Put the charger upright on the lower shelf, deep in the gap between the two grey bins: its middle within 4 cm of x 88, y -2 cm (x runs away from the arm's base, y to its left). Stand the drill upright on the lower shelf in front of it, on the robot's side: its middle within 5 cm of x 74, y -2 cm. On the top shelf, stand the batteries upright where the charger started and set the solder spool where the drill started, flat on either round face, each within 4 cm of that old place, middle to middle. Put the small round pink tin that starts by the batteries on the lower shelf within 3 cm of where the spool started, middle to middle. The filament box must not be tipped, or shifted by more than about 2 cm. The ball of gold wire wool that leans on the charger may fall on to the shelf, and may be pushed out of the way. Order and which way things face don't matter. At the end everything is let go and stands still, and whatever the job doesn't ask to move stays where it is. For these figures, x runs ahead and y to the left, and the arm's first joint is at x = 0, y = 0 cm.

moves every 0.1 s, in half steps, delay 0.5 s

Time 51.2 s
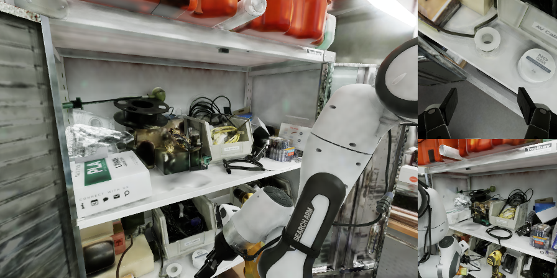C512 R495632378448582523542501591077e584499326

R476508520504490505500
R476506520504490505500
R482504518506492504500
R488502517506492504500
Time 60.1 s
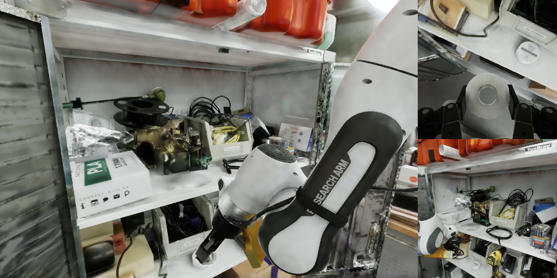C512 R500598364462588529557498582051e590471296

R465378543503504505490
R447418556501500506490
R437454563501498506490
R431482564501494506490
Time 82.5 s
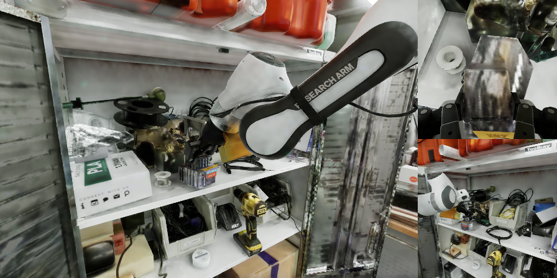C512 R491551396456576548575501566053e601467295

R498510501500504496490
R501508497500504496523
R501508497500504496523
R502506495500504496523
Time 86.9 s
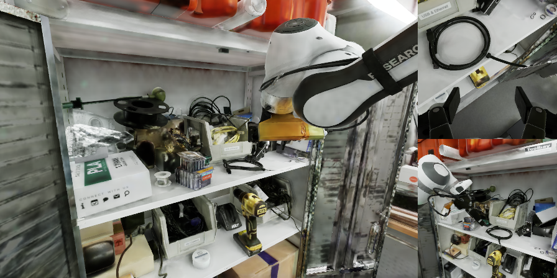C512 R552542402513580559599494486072e610459272

R529516575501522502500
R535518577501524502500
R544520583503528501500
R532518571501522502500
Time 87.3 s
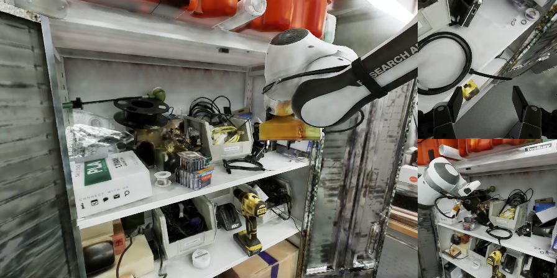C512 R560543411522579558596493472066e610460278

R531524574501524502495
R535528577503526501495
R542532582504530500500
R546540587506532499500
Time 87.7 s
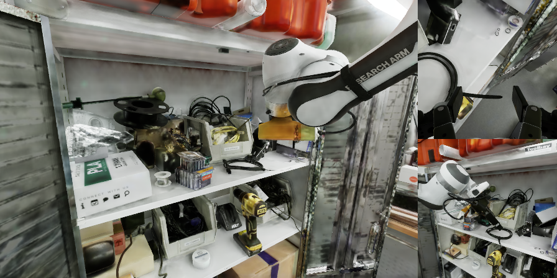C512 R568545419531577556591493459066e610462286

R546546587506534499500
R537546582506532499500
R535550581507534501500
R530552576507532501500
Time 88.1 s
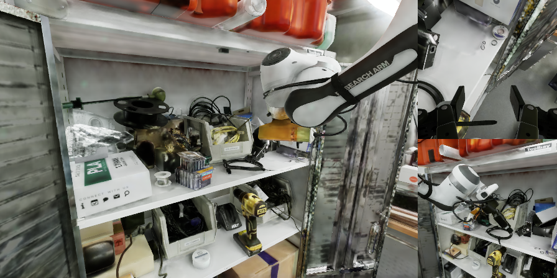C512 R576546426539575553585493447061e609465294

R528550571506530499500
R514542556504520500500
R506538550504518500500
R503534543503516501500
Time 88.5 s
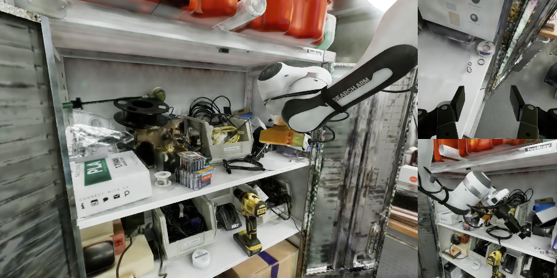C512 R586551436550572549573495432061e609469304

R503532539502514499500
R502532537500512500500
R500530533500510500500
R499530529501508502500
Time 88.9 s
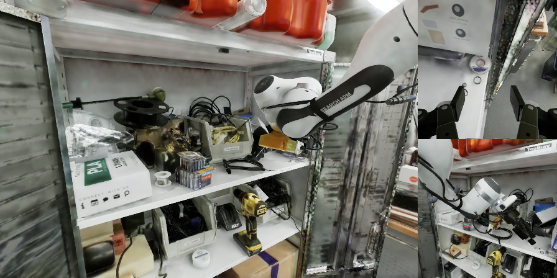C512 R592555443557569544563498422061e608475312

R498528528501506502500
R497528526498506501500
R499528525498506501500
R493526523
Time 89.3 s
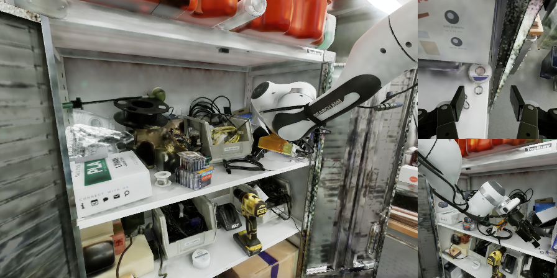C512 R595558447562567541556499417061e606479317

R490526520
R487522515
R486520513
R486520511
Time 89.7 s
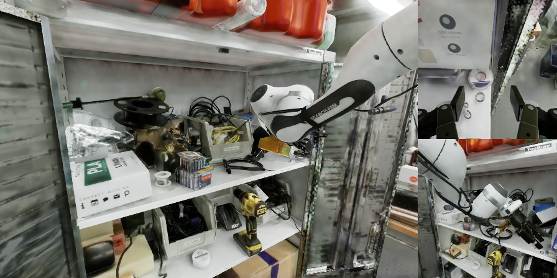C512 R597559449564566540552501415061e606481319

R487520511
R489520510
R493514508
R495508504
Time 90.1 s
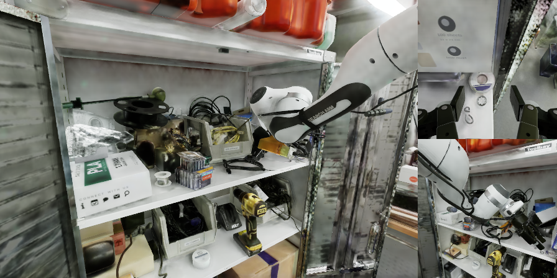C512 R597559450564566539552501414061e605482320

hold
hold
R500496496
R500496496
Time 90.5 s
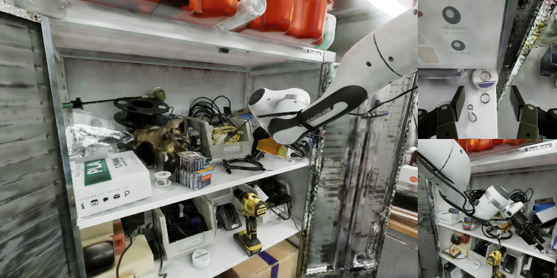C512 R596562451564566539552501414061e605483321

R500498496
R501500493
R501500493
R502500495
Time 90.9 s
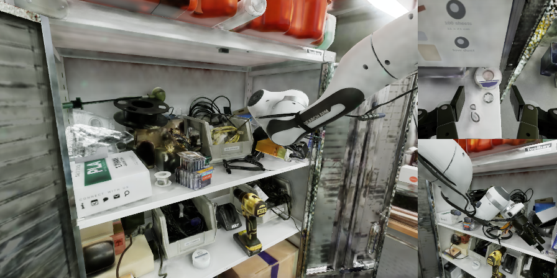C512 R596562452564567539552500415061e605484322

R502498495
R503498496
R503498496
R512506506
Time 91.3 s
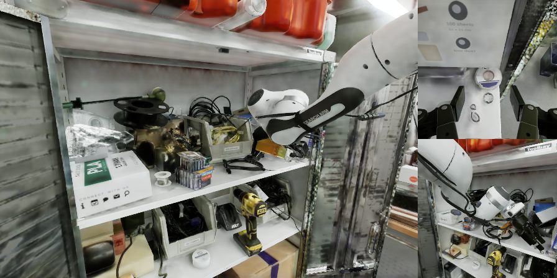C512 R596562451563567539552500415061e605484322

R520516515
R531524523
R534534530
R534536530
R532534534
R524528531
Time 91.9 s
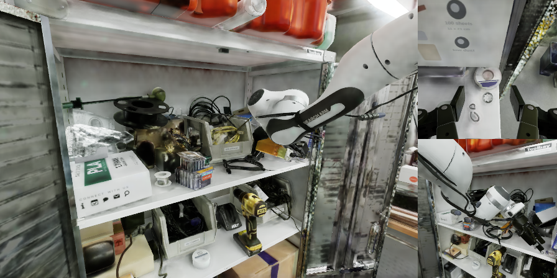C512 R597562452564567538552499414061e605485323

R515520526
R504516522504496503460
R499514521504496503460
R496514520503496501460
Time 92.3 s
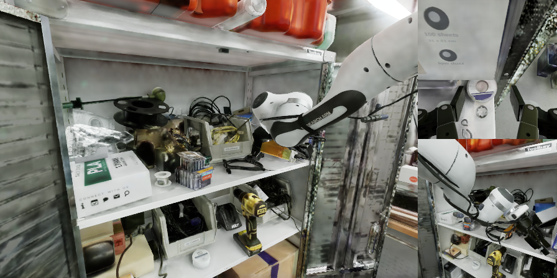C512 R603565453565567537551498414061e606485323

R499514516503496501460
R503518512500498500462
R503520510500498500473
R503522510500498500484
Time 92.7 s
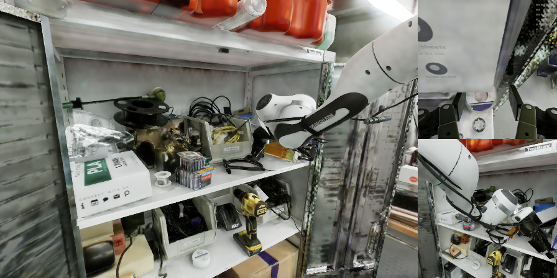C512 R605565454564567537551499414047e607486324

R502522508500498500494
R499520507
R497518508
R497518508
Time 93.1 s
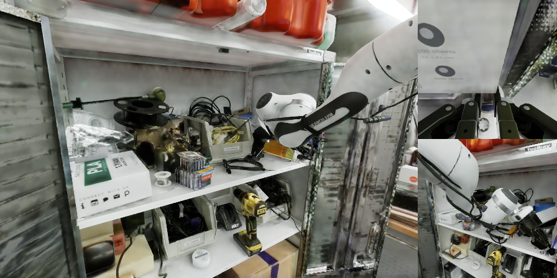C512 R605565455564567538551499414003e607486324

R497518508
R497518508
R497518508
R497518508
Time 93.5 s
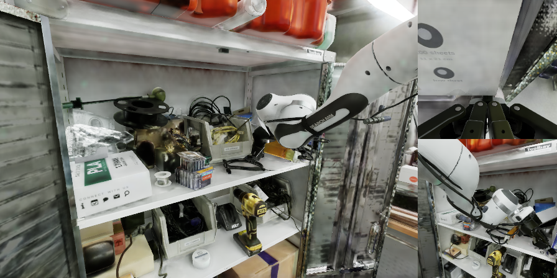C512 R604565455564566538552499414000e606486324

R490504503
R481490498
R474486492
R468482489
R464478484
R465476483
R469474482
R474470479
R475468476
R478466477
R482466477
R488468479
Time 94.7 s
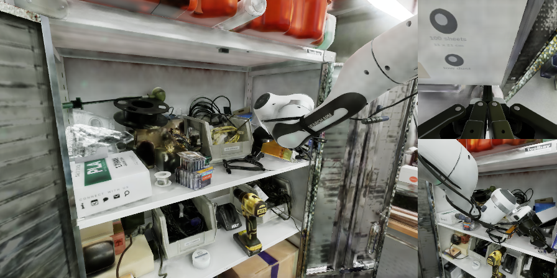C512 R601565455563567539553500415000e606486324

R491468482
R494468483
R494468483
R493470486
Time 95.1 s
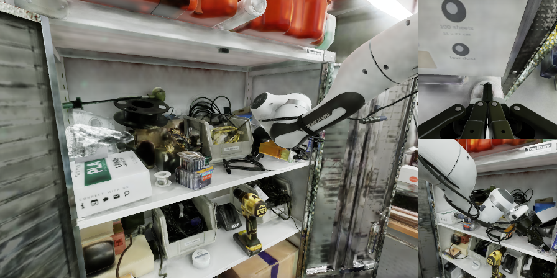C512 R598565454563567539554499416000e605486324

R495480489
R498492492
R503502496
R504508498
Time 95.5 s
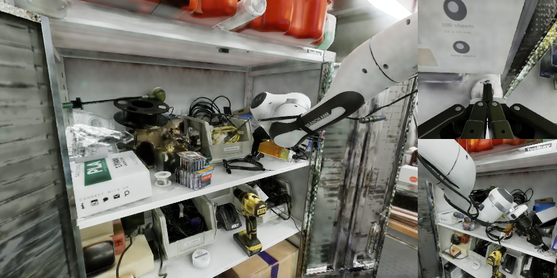C512 R598563453563567539553499415000e605485323

R504508498
R504506500
R503504501
hold
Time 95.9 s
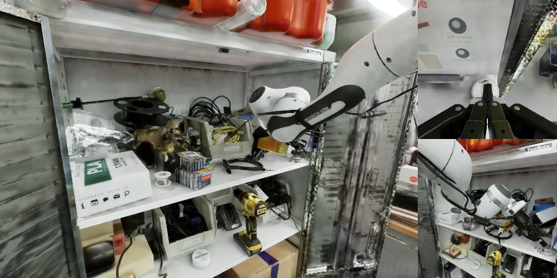C512 R597560452564567538552500415000e605484322

R504500503
R502500504
hold
hold
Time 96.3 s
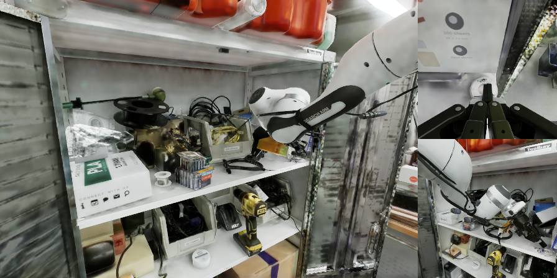C512 R597561451564567538552499415000e605484322

hold
hold
R499500503503498501540
R499500503503498501540
R499500503501498502540
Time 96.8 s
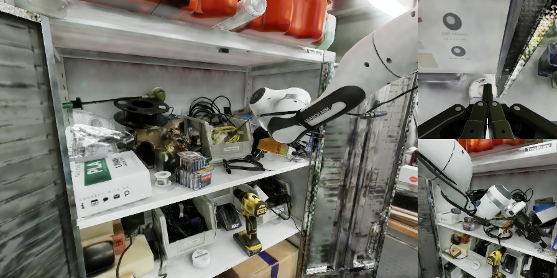C512 R598561451564567538552499414000e605484322

R501498502500500500540
R501498502500500500537
R500498500500500500527
R500498500500500500518
R500498500500500500508
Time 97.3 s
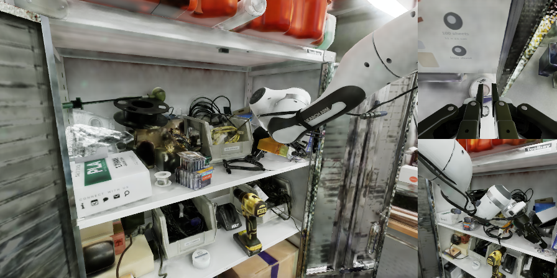C512 R597561452564567538552500415027e605484322

hold
hold
hold
hold
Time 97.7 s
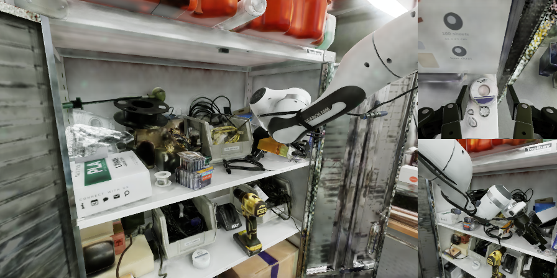C512 R598561452564567538552500415060e605484322

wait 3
R504510505
R509520509
R511526513
R511530514
R508528516
R505528515
R502528514
R502528514
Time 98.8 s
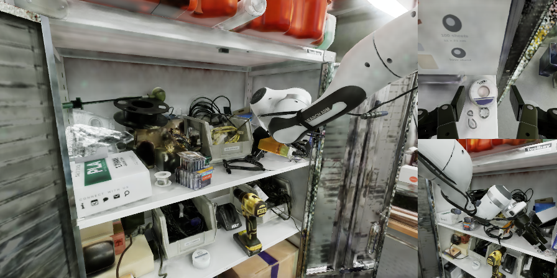C512 R599561452564567538552500414060e605484322

R502526514
R502522514
R502516513
R500512513
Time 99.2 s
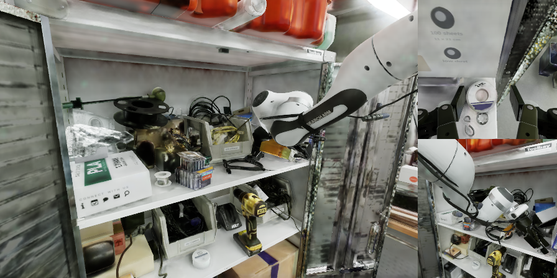C512 R600564452563567538552499415060e605485323

R499508512
R499508512
R499508512
R498508510
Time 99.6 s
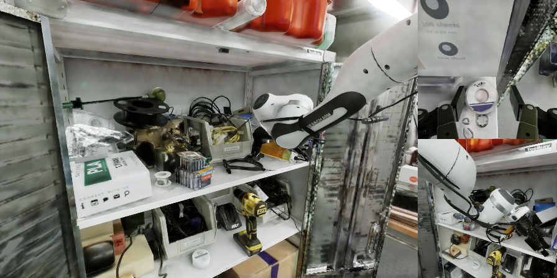C512 R601566453563568538552499414060e605485323

R498508510
R497504508
R497500508
R498496505
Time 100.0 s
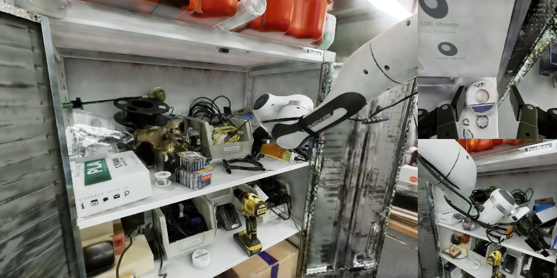C512 R601566453563567538552499415060e605486324

R497496504
hold
hold
hold
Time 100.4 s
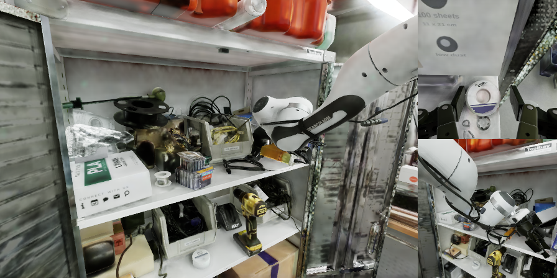C512 R601568454564567538552500415060e605486324

hold
hold
hold
hold
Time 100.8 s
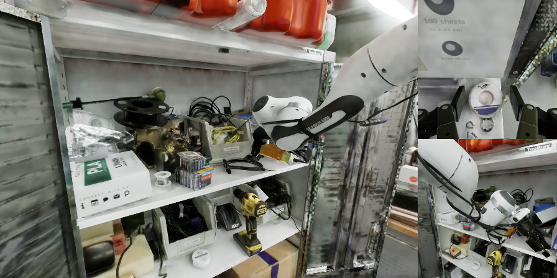C512 R601567455563567539552500415060e605487325

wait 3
R501498497500500500460
R501498497500500500460
R501498497500500500460
R501498497500500500460
R501498497500500500460
R501498497500500500460
R501498497500500500460
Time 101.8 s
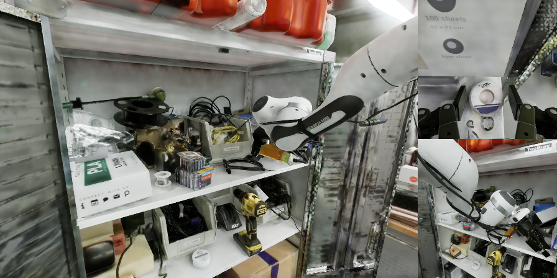C512 R600567455563567539552500415046e605487325

hold
hold
hold
hold
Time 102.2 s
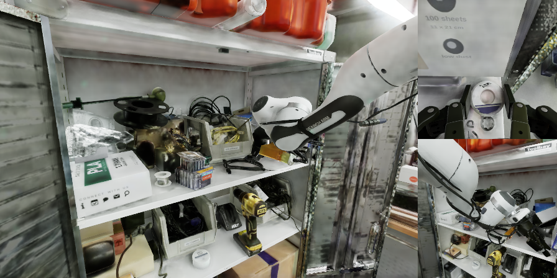C512 R600567455563567539552500415044e605486324

R498486496
R496472495
R483460488
R473452480
R475462481
R482478482
R494492487
R500502491
R503504492
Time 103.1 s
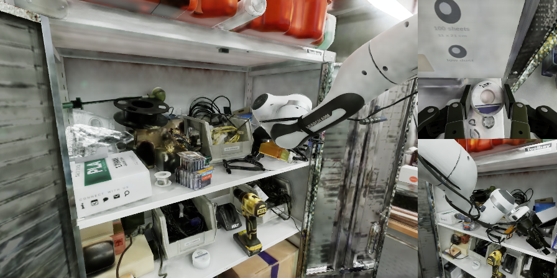C512 R599563454563566540552501415044e605486324

R503504492
R501502493
R502500495
hold
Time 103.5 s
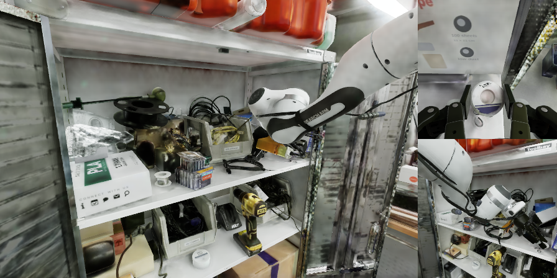C512 R596560453564566540552502415044e604484322

hold
hold
hold
hold
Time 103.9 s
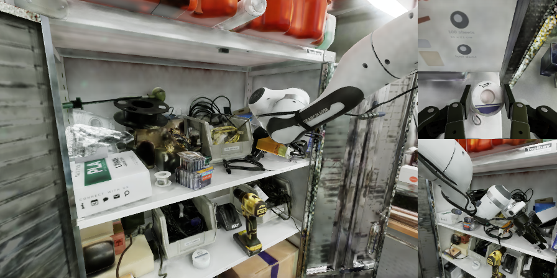C512 R596561452563567539552500415044e604484322

hold
hold
R482490477497492504490
R466476457493484508490
